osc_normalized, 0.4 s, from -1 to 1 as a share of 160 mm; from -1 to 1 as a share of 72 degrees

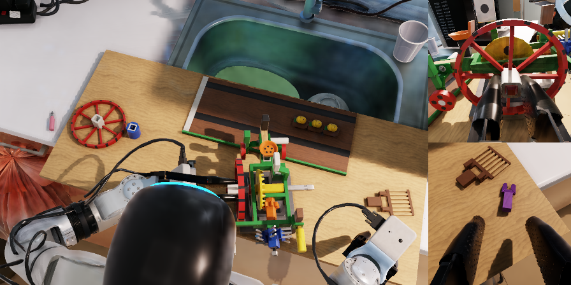R 180 -295 59, 60 -43 -67, -58 -82 0, 44. L 230 -29 88, 20 -98 -1, -97 -20 -12, 18. Camera -90 -50 860, 47 8 -88, 16 -99 0

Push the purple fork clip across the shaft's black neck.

[0.000, 0.000, 0.000, 0.000, 0.000, 0.000, -0.15, 0.010, -0.066, 0.006, 0.000, 0.000, 0.000, 1.00]
